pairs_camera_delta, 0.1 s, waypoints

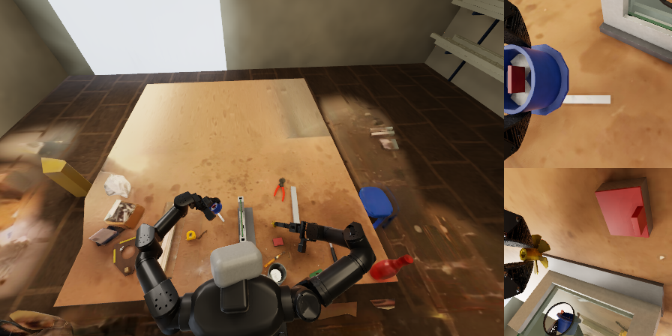R 159 363 1265, -75 2 67, -65 -27 -72, 15. L -256 271 1351, 27 33 91, -73 68 -2, 70. Camera 1307, -1 -63 -78

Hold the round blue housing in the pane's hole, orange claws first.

R: position x=-57 y=-13 z=+10 rotation rx=-2.0 ry=-10.9 rz=+8.8 grip=-15 | L: position x=+22 y=+4 z=-12 rotation rx=-8.3 ry=+4.6 rz=-11.4 grip=-13
